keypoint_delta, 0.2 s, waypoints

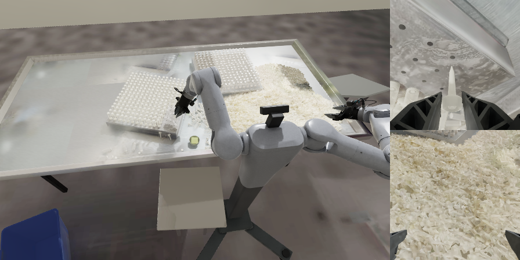R 801 900 817, -48 59 65, 80 -1 59, 82. L -115 988 852, -51 81 -29, 48 0 -88, 17. Camera 1103, 1 80 60, 100 -1 0

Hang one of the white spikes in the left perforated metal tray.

L500503500493500513507500488
